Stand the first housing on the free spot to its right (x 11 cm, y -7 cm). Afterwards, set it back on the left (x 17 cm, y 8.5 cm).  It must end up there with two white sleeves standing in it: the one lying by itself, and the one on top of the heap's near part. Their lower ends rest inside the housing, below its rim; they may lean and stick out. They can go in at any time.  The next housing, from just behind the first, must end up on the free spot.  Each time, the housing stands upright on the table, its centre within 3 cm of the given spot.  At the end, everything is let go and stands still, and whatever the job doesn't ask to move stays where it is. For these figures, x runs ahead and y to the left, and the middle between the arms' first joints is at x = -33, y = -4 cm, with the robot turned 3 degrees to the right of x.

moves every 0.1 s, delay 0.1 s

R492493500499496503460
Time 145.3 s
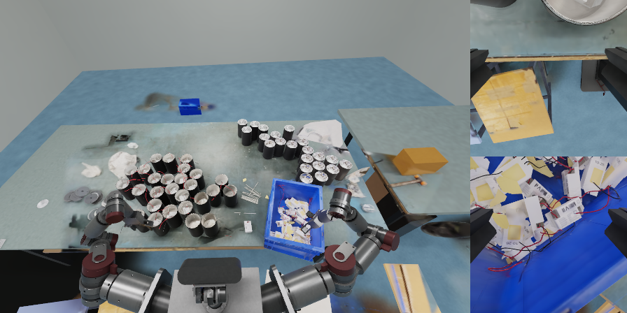C549 R595767357498596528574483565082e644722329 L361778351499600500600501500082e324731325

R486486501499493506460
R476477502499488511460
R469470502498485514465
R476475501498489511479e492499510
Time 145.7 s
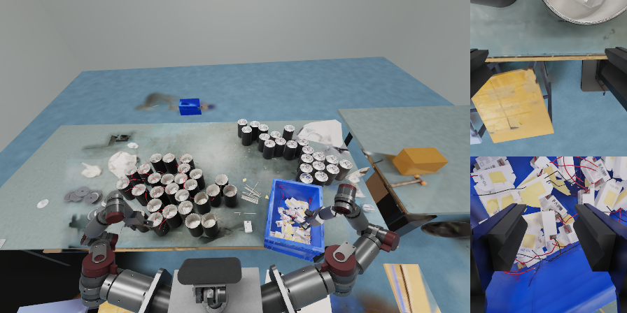C549 R587761356483596524565493575033e644722330 L361778351499600500600501500082e324731325

R484482501499492507491
R492492501499496503500
R498497501
hold
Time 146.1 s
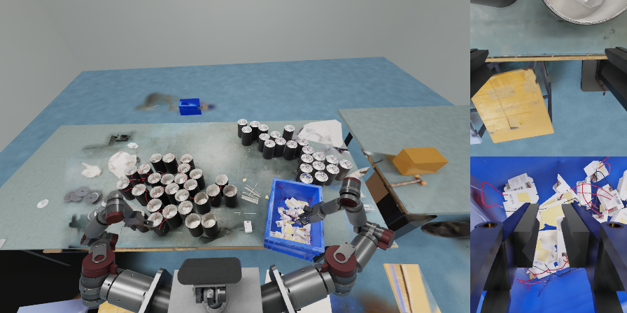C549 R580755357472594520558500581018e641722332 L361778351499600500600501500082e324731325

hold
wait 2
R502500500e503500497
R502501499500501501500e504501494
R504501499499502502500e506502491
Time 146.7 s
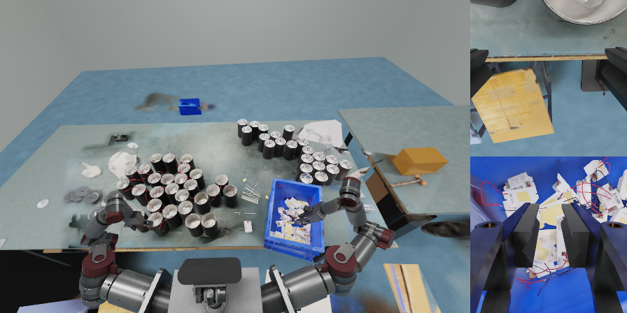C549 R580754357472594520559500581018e641721332 L361778351499600500600501500082e324731325

R506502498498503502500e509502487
R508502498498505503500e512501483
R510501499498507503500e514501479
R514501499498508503500e515499476
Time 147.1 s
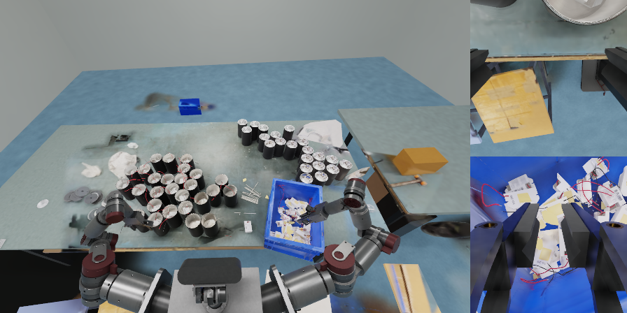C549 R583755357469593520563504578018e645722327 L361778351499600500600501500082e324731325

R517499500499508503500e517497472
R520499500499509503500e518493469
R523497501499510502500e518488468
R525496502499510500500e517482469
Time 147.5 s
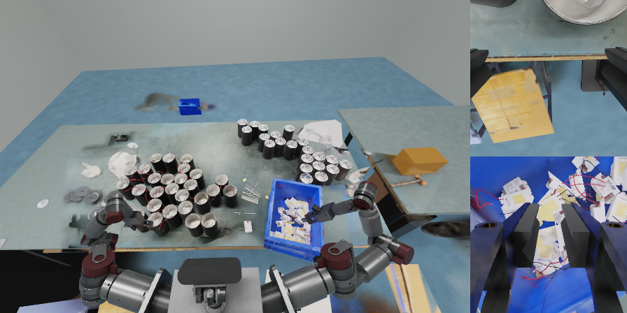C549 R589753357467592523571509570018e652720316 L361778351499600500600501500082e324731325

R527493504500509499500e516477470
R529489506501509498500e515472470
R529487507501509496500e512466473
R528482511503507495500e509461476
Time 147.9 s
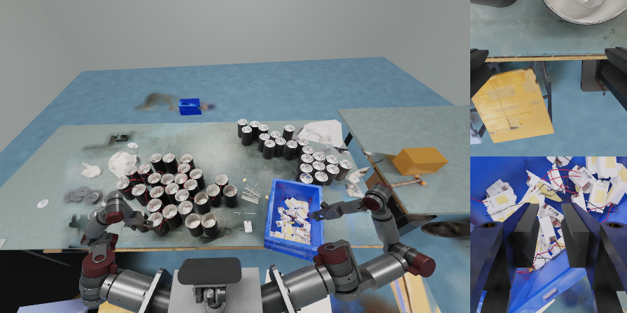C549 R600749361471591528580507559018e658710304 L361778351499600500600501500082e324731325

R526482513503505493500e505458482
R521478518504503492500e501455489
R514479519503501491500e497453496
R507480522502499491500e493452503
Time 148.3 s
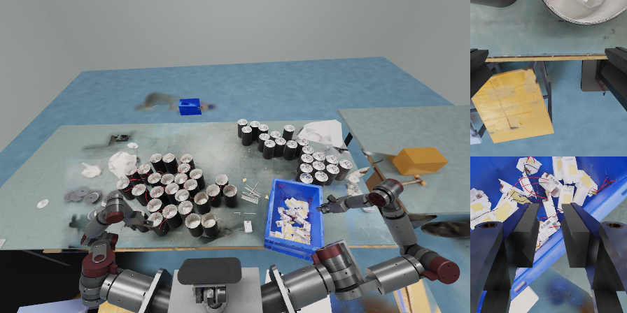C549 R608740368481591536584496555018e660693298 L361778351499600500600501500082e324731325

R499481525502497491500e489453510
R489484528503495491500e484455517
R479489530502492492500e481460523
R469493531501490492500e476463530
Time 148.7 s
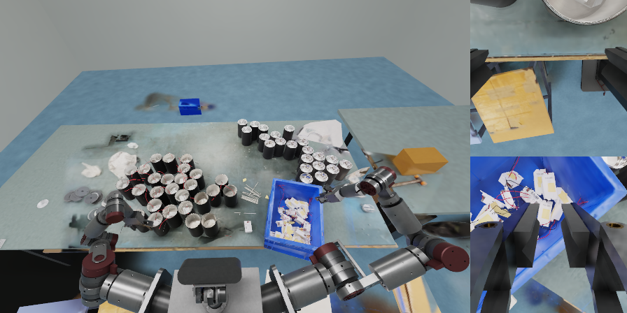C549 R605731379489591540579484558018e655675302 L361778351499600500600501500082e324731325

R460501529500488494500e474470535
R451508527499486495500e472478538
R444514523499486497500e470485541
R438521518498486499500e469492542
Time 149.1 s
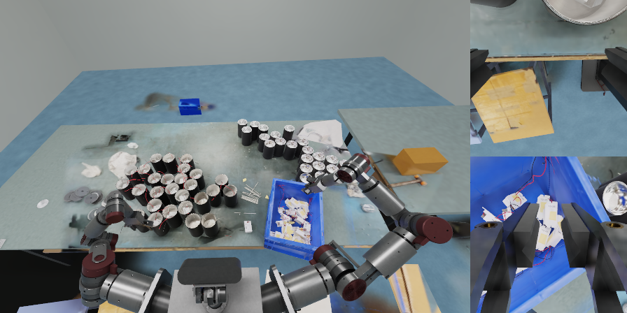C549 R587731391488591540567477571018e644663316 L361778351499600500600501500082e324731325

R435525513496486501500e468498542
R434529507495486502500e468504541
R434531501495487503500e469510538
R437532496495488504500e471514535
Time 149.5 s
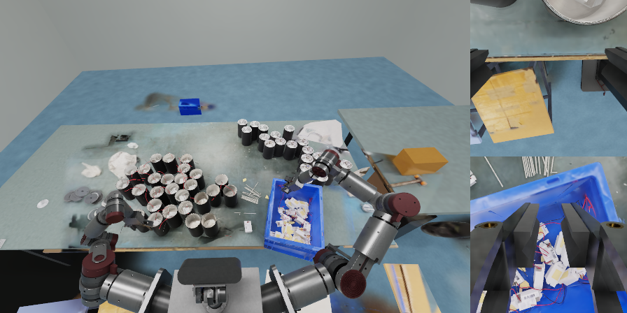C549 R560740396479592533552482584018e632663332 L361778351499600500600501500082e324731325

R439532492495489505500e473518531
R444530489494490505500e475519527
R448528487494491505500e476520524
R455524486495493505500e480519519
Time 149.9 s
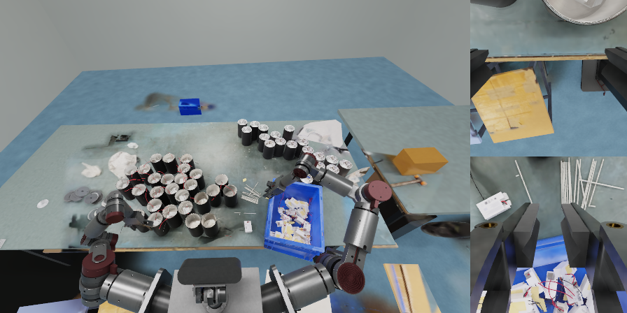C549 R536751393468592522539491591018e621670344 L361778351499600500600501500082e324731325

R463520487496494505500e484517514
R470515489496495504500e487514511
R479511491497497503500e490511508
R487507494e494507505
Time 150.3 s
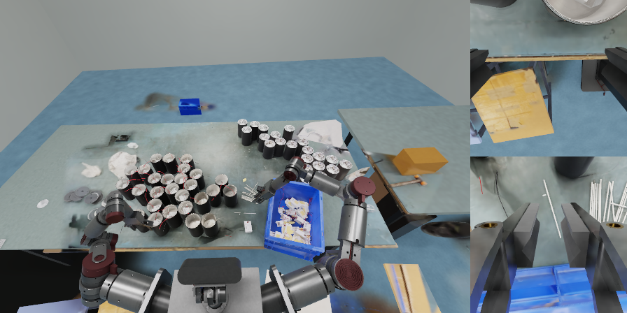C549 R522758389461591515533499594018e615676349 L361778351499600500600501500082e324731325

R495503497e497502502
R498501498
hold
hold
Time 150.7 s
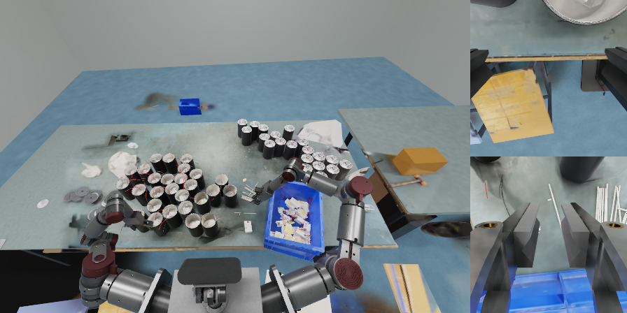C549 R520759388459590514532500595018e614677350 L361778351499600500600501500082e324730326

hold
L504492503502501500500
L509485505504503499500
L520469512509506498500e502474517
L529456518513508498500e507462525
R500501500 L542457527514510498500
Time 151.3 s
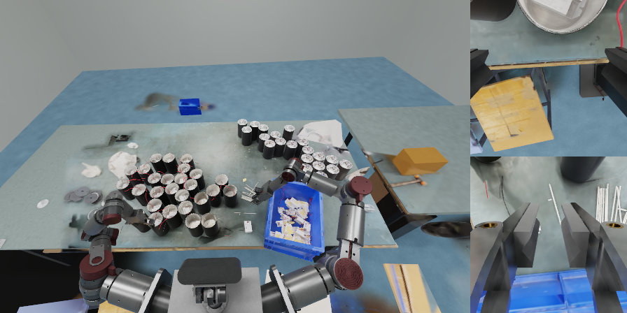C549 R519759388459590514532500595018e613677351 L367769355500600508600500494082e326725331

R500503501 L554466532513511497500
R496513503500498499500 L561483533510511497460e533479526
R493522505499497499500 L563497533507509498460e531485520
R491531506499496499500 L559503532506508498460
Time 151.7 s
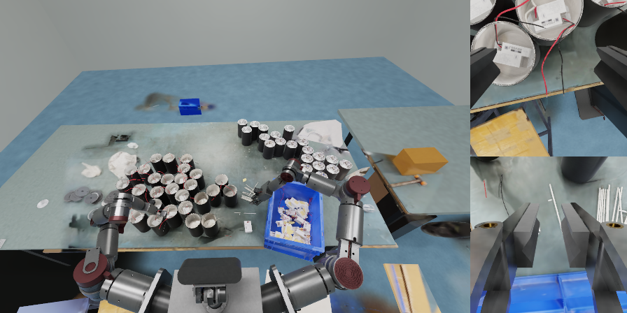C549 R518762388460591513530500595018e612679352 L389759368505597524598500479064e338715342

R489537507499495498500 L560506530505508498475
R488540507499495498500 L561508530505508498490
R488539506499495498500 L560507529505508498500
R488540507499495498500 L560507529505508498500
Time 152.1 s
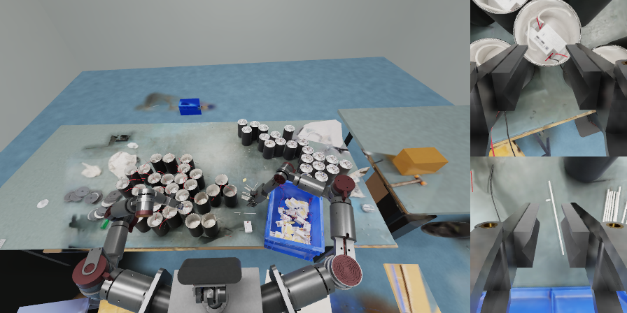C549 R514777392461592510523500597018e605687355 L413762382511595530595499468030e353714349

R488539506499496499500 L560507529505508498500
R490532504499497499500 L558507529505507499500
R493524503499497499500 L556506527505507499500
R496513501 L541503518503505498500
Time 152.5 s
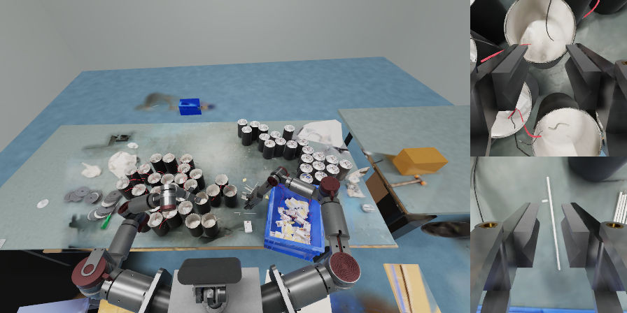C549 R510791395462592507517500598018e597695358 L437765395516592535591500458030e367714351

R498505499 L527502511502503499500
L513501506
L505500501
hold
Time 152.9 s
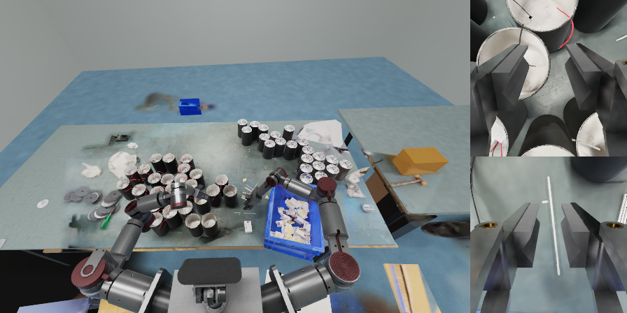C549 R509793395463593506516500599018e595697358 L446766400519591537589500454030e374713352

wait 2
R502508501500499499500 L500509502
R504515501500497498500 L501518503
R508528501499495496500 L501530503
R511539501499493495500 L501539503
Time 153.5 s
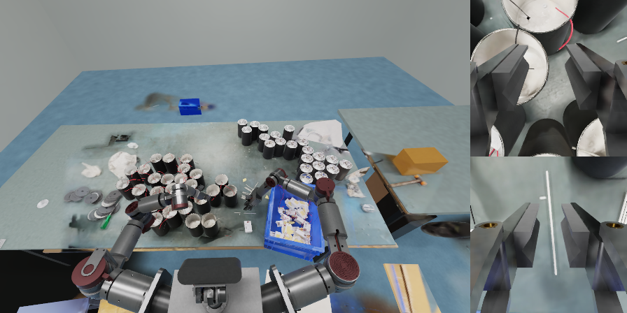C549 R510797396464593505513499599018e594700358 L447771401519591538589500454030e374715351

R509545499498494496500 L499539501
R506546499499496498500 L499534499
R503535498 L499526499
R501524497 L499520499
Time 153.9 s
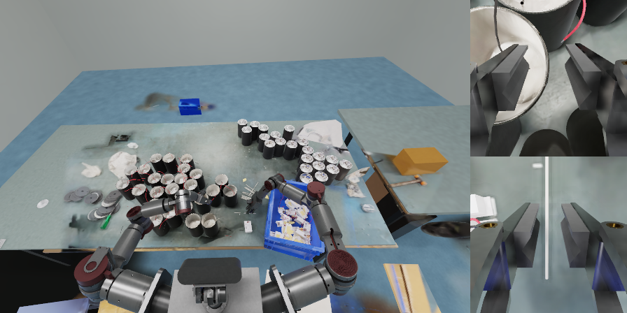C549 R514815397469595502505500600018e589709358 L448785401519591538589501453030e373723349

R500513499 L499510500
R499507499 L499504500
R499503499
R500501500
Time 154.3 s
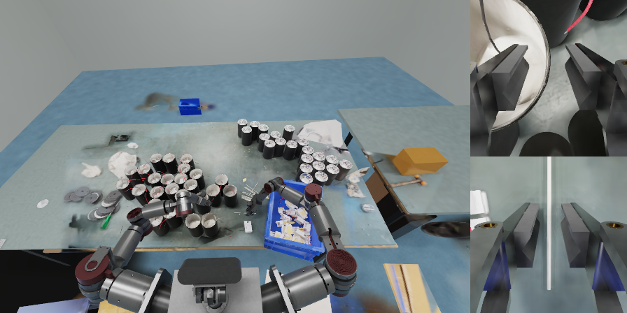C549 R514819396469595502505500600018e588713357 L448789401519591537589500454030e373725348

hold
hold
R500500500500500500481 L500500500500500500470
R500500500500500500481 L500500500500500500470
R500500501500500499491 L500500500500500500481
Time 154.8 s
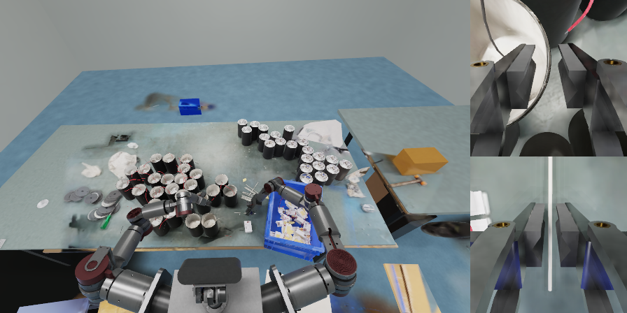C549 R514819396468595501505500600006e587713357 L447789401519591537589501454014e373725348

L500500500500500500491
L500500500500500500491
L500500500500500500491
hold
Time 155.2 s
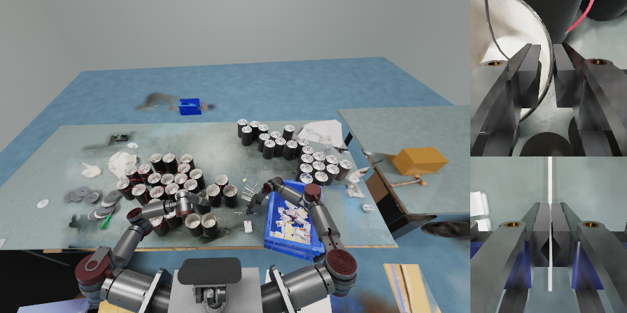C549 R514819396469595501505500600001e587712357 L447789401519591537589501454009e373725348

hold
R500489500 L500494500
R500479500 L500488500
R501470501 L500486500
R501466501 L501486501
R500478502 L501492501
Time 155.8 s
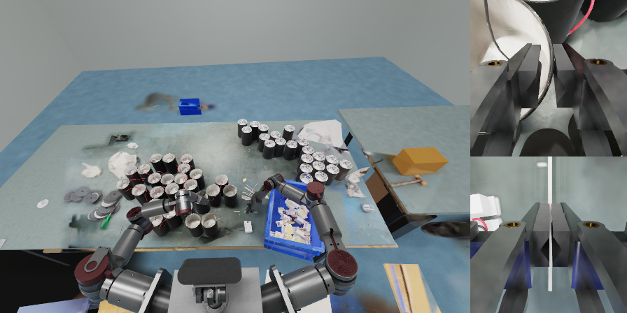C549 R514811396469595501505500600001e588708358 L447785401518591537589501454009e373723349

R500492502 L500497500
hold
hold
hold
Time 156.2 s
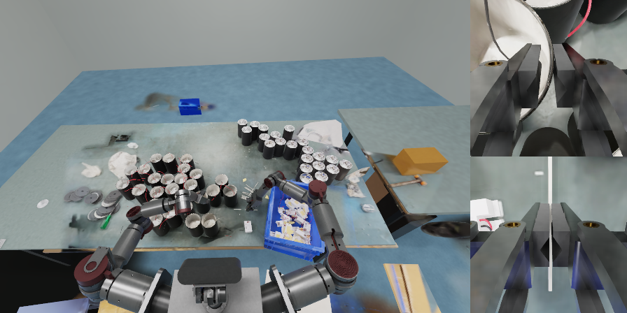C549 R513807397469595502505500600001e589705358 L447784401518591537589501454009e373722349

hold
R500495499 L504500494
R500490499 L506500489
R500479501 L518500480
R500469501 L529500473
R500464502 L540499478
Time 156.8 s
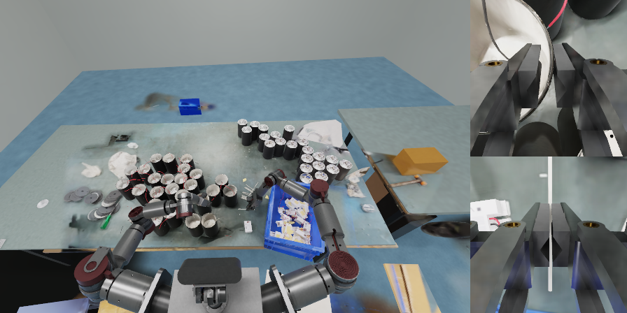C549 R514802396470595501505500600001e590702358 L452784396518591537590501455009e377722349

R501462502 L546499486
R501461502500502502499 L549498490
R501461503500504504499 L550498492
R502463504496514506499 L547499489
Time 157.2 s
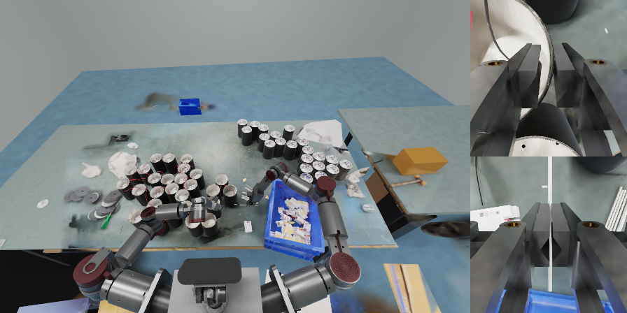C549 R514786396468595501507501600001e593694358 L470784390518591537589501455009e393720347

R502462504492523507499 L547498483
R503462504489531507499 L535501481
R504462505486536508499 L524503481
R506464506485537508499 L512508489e506494498
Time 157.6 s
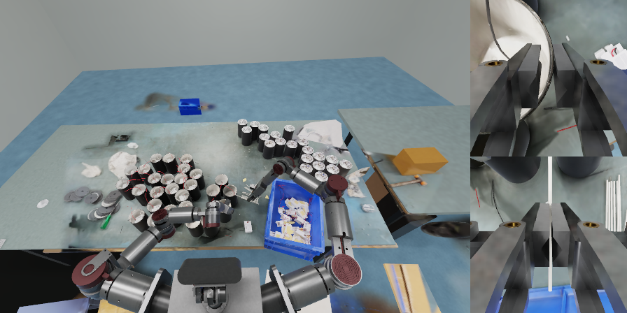C549 R515771397459591502544518588001e600688356 L486784385519591537589500454009e408716342

R507466507484537508499 L505513495e499495502
R506475506483536509499 L499508502
R505485505482535509499 L499505501
R503493503481535509499 L500503500500500500521
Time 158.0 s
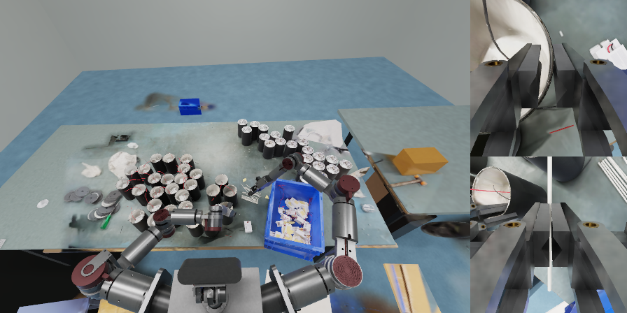C549 R517759399450587504579543543001e608684354 L488788383518591537589501454009e409715342

R501498501481535509499 L500501500500500500521
R501500501480534509499 L500498500500500500517e497490504
R502500501478533510499 L500495500e497487505
R501500500477533510499 L499476502
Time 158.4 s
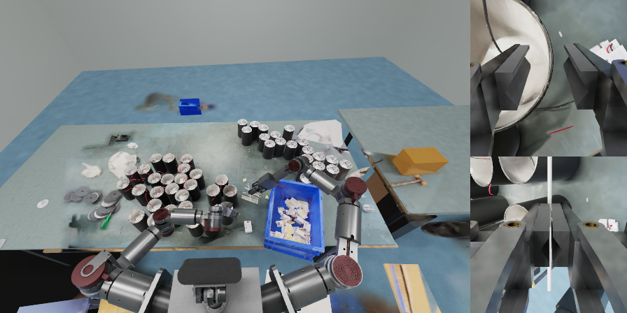C549 R517757400442581507579558482001e615684352 L488788383519591538589501454028e409713342

R501501500477533510499 L499461501
R490500497476532510499 L488456502
R481500494475531510499 L475457503
R463499487475529509499 L455472507e457487521
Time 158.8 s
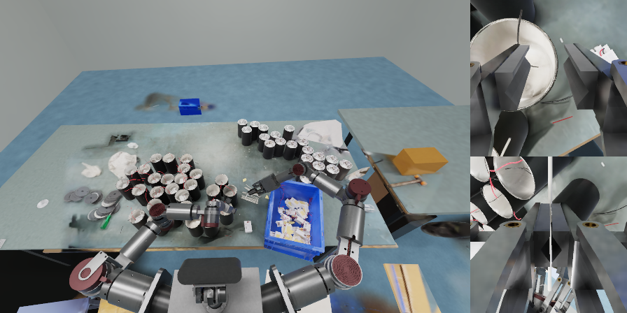C549 R514757400435575509547550427001e618685350 L485774383519591538589501454028e405706345

R449499483475529508499 L440486508e442498522
R441498480480522505499 L432493510
R440498479485515503499 L431494509
R440498478493507502499 L432495509
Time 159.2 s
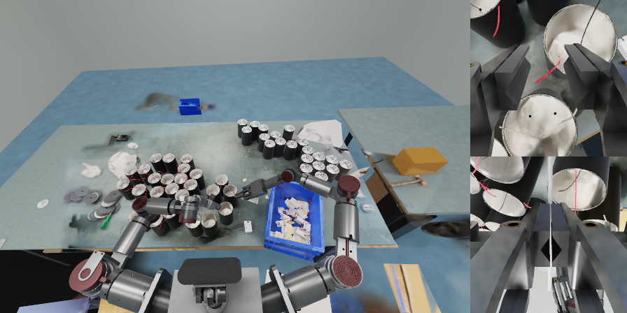C549 R494757392431572510507520402001e609683353 L461766385519590538588501453028e384704352

R439498478 L431495508
R450498482 L443496507
R461499485 L455497505
R479500491 L476499503
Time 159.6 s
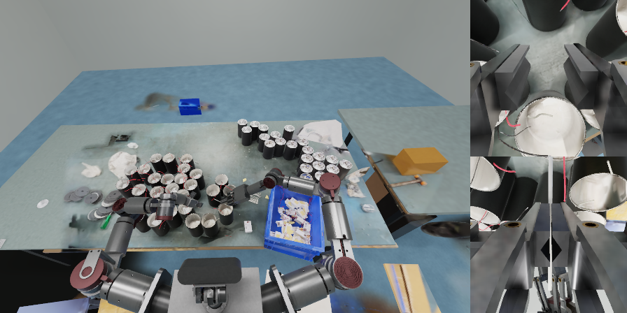C549 R472757384431572510504516401001e593679356 L437764387519590538589501454028e362707352

R491500496 L491500501
R498500499 L498500500
hold
hold
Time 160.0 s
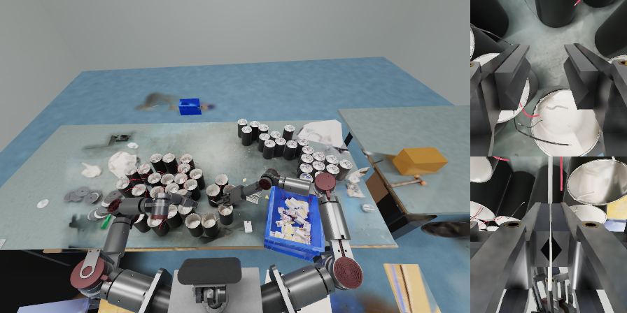C549 R469757383431572510504517402001e589679356 L432764387519590538589501454028e357707351

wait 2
R501504500
R502509501
R504519502
R506528502
R508533501
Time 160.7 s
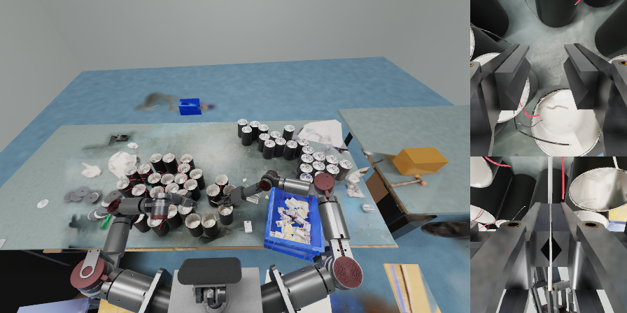C549 R469761384431571510504518402001e590681357 L432764387519591538589501454028e357707351

R508534501
R508533501
R507532501
R506524501499500499515
